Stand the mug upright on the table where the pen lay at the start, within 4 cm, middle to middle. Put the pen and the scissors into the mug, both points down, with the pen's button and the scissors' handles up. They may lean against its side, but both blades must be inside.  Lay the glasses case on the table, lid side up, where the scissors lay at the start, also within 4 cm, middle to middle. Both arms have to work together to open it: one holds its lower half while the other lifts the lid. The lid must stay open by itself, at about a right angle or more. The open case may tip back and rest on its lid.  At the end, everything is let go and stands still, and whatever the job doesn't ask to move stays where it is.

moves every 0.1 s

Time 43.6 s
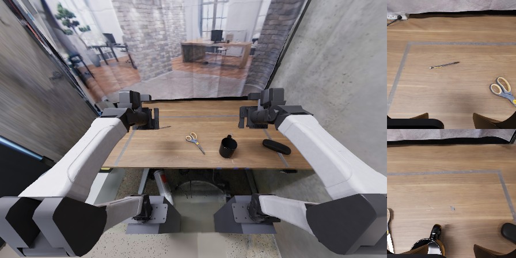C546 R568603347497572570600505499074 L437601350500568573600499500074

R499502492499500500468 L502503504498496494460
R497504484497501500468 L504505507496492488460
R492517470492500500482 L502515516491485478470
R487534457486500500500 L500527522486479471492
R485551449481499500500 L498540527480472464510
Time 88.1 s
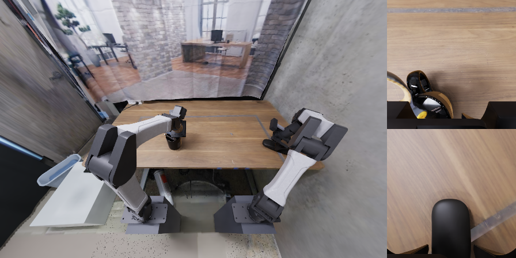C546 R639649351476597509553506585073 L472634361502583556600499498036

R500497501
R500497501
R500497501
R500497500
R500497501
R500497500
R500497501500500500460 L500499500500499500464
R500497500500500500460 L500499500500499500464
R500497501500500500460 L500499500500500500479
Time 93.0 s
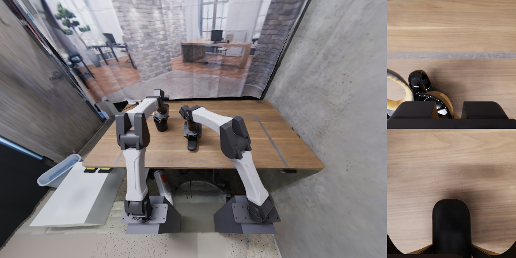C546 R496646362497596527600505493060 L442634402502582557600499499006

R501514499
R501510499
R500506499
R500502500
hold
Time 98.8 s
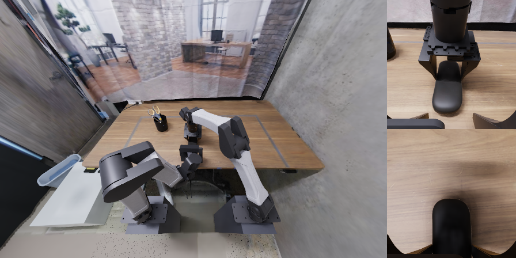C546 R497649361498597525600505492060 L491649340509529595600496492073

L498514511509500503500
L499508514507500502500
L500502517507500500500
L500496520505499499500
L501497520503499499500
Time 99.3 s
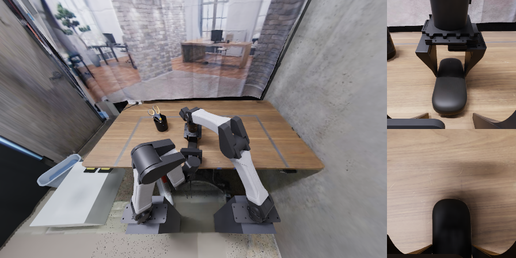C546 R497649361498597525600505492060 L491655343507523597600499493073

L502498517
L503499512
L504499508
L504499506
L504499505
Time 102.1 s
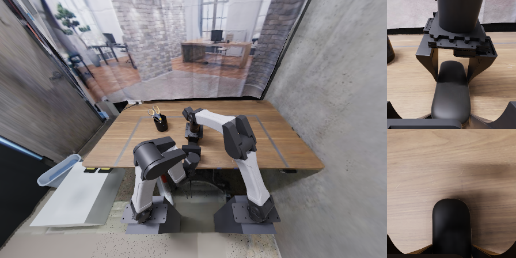C546 R497648361486595528598516492060 L491655347506522597600501493058

R488482510506496534490
R490481510506496536490
R491480509506496537490
R492480509506496537490
R494479508507496537490
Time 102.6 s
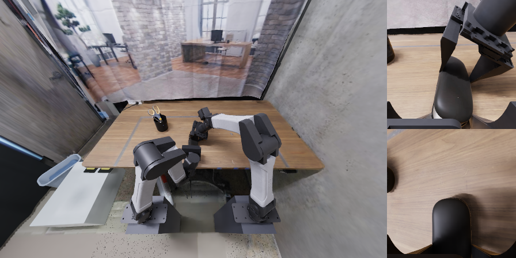C546 R499646361449581531583555494060 L491655347507522597600500493059

R495479508507496536490
R496479508507496536490
R497479508508496535490
R499479507508497534490
R500480506508497533490
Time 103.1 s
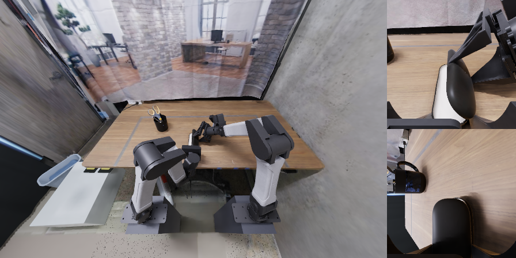C546 R502644361421551533553585497060 L491655347507522597600499493059

R503484505506498531490
R505488502504497530490
R505493501502498524490
R505497499500498519490
R504499499499498513490 L499500500500500501507
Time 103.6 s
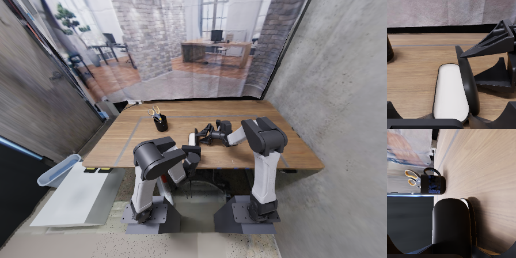C546 R505643361409523535524597499060 L491655347507522597600499493057

R503501499498498509490 L500499500500500501493
R501501499498498504490 L500499500500501501495
R501501499498499502490 L500500500500501502495
R500502499 L500499500501501502507
R500502499
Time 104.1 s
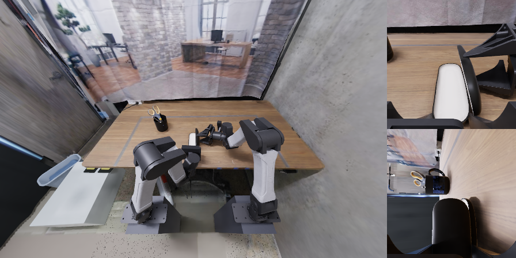C546 R506643361408517535518598499060 L491655347507522597600498493057

R499502499
R499502499
R499502499
hold
hold
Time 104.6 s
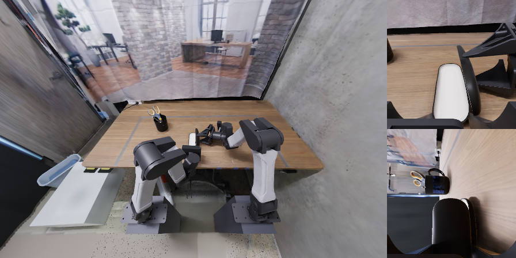C546 R506644361408517535518598499060 L491655347507522597600500492057

hold
hold
hold
hold
hold
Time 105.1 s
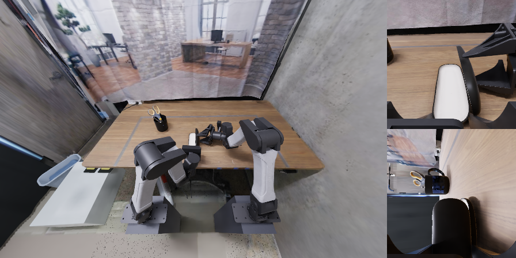C546 R506644361408518534518598498060 L491655347507522597600500492057

hold
R500501499500499500514 L500500500500499499518
R500501499499499500511 L500500500500499499518
R500500499500499500511 L499501500499499499512
R500497501 L498502499
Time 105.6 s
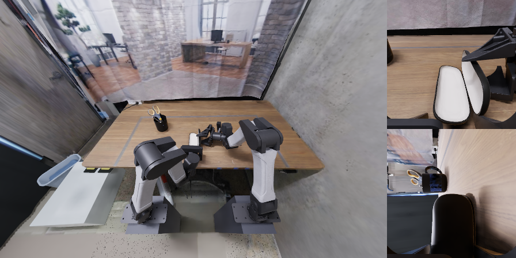C546 R506645360407519532518598495070 L492654348508521598600499492075

R501495504503501500500 L498503499
R501495504504501500500 L498503499
R500495504503501500500 L498503499
R505490502504501500500 L498499496
R511485500504500500500 L499494494500499500500
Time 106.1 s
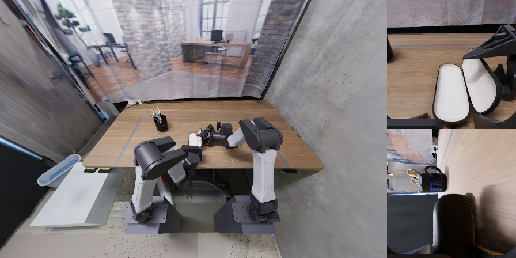C546 R506645360407519532518598495070 L491655347507522597600499493074

R521485497502499500500 L496496485499499502500
R532485494500499500500 L493501476496499504500
R541484490498499499500 L490505469492499507500
R545486487496499498500 L487504469489499508500
R542484484495498496500 L487496475488499507500
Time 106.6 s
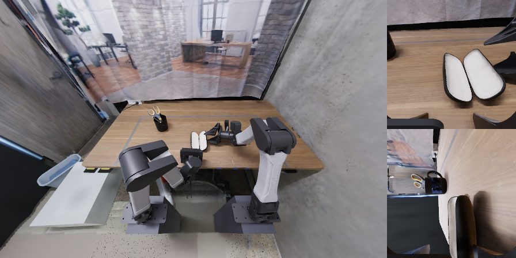C546 R520641360408521534520598494070 L491652339508528596600501491074

R538482482495498495500 L487491480486498506500
R531475485497497494500 L489487485486498505500
R527467490500497493500 L494483489485499503500
R522465495503497493500 L499483493487500501500
R518467496504498493500 L501485494489501501500
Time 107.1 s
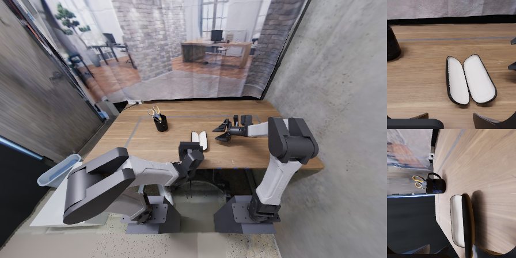C546 R533632360410528533528596494070 L491641335507538592600498493074

R512477494502499495500 L499493495491501502500
R508485494501499496500 L498498496493501502500
R505491494 L498501497495501501500
R504492497 L500499499497501500500
R503491499 L502496501
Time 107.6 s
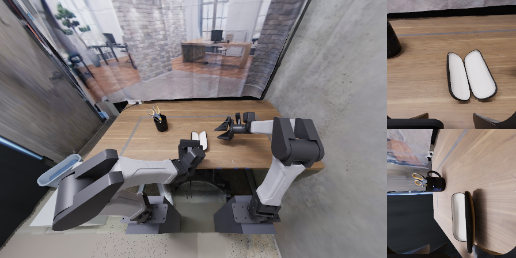C546 R535629358410531531531595495070 L489641334506545589600501493074

R503490501 L503494502
R503489502503501499500 L504493503
R503489502503501499500 L504492503
R503490502503501499500 L504493503
R502492501 L502496502
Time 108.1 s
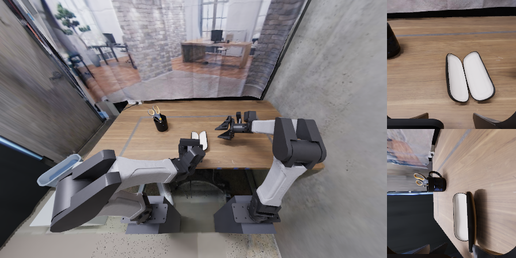C546 R535627358411531532531595496070 L490640334507545589600499493074

R501497501
hold
R500503500
R500503500
R500502500
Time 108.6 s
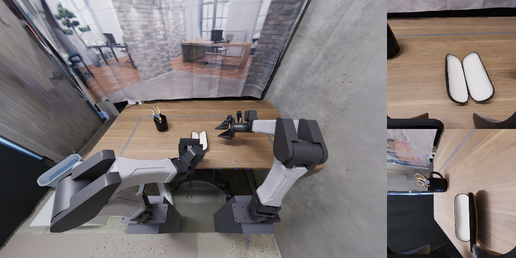C546 R535626358411531533532595497070 L490639335507545589600499492074

R500502500
R500502500
hold
hold
hold
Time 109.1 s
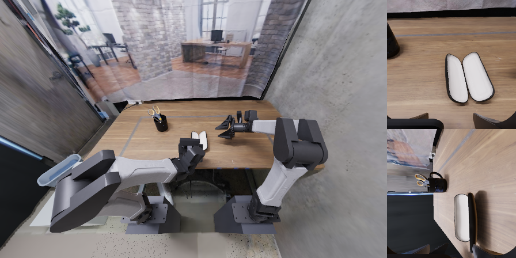C546 R535626358411531533532595497070 L490639335507545589600499492074

hold
hold
hold
hold
hold
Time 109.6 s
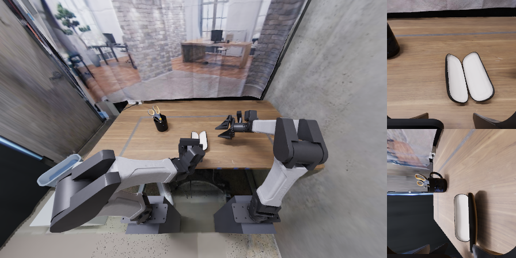C546 R535626358411531533532595497070 L490639335507545589600499492074

done
